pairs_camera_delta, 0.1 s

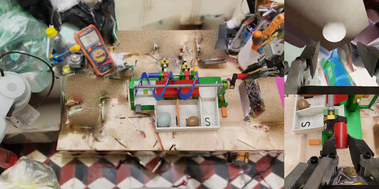R 323 -59 786, -64 35 69, -2 -90 43, 17. L -469 56 802, -56 20 81, -48 72 -51, 55. Camera 844, -1 -44 -90

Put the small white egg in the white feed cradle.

R: grip=-17 | L: position x=-4 y=+3 z=+11 rotation rx=+0.0 ry=-0.1 rz=-0.1 grip=+1
